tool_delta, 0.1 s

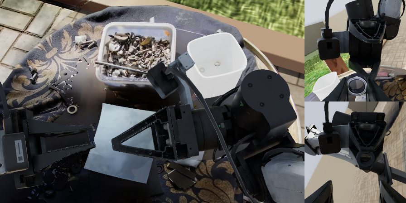R -45 488 227, -98 -3 -19, -10 92 38, 50. L -100 493 237, 98 -9 16, 18 36 -91, 21. Camera 699, -1 86 51, 100 1 0

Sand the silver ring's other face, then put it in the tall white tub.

R506500501500504498499 L516506506495505506495
